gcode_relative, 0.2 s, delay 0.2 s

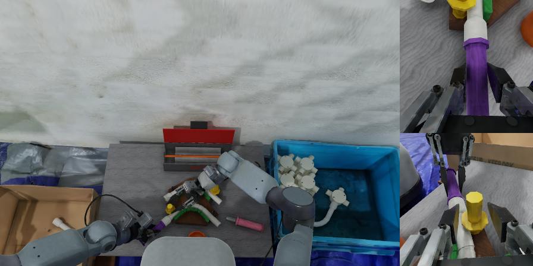R 385 80 244, -48 78 -41, 85 52 0, 40. L 309 133 205, 28 -51 -81, -73 -67 17, 26. Camera -16 -6 1555, 49 -2 -87, 0 -100 2

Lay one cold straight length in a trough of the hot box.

T1 G91 G1 X-18.2 Y-41.8 Z12.2 A-3.4 B0.2 C-2.4 S40.4
T2 G91 G1 X3.7 Y4.4 Z0.5 A0.2 B0.0 C-2.2 S0.0
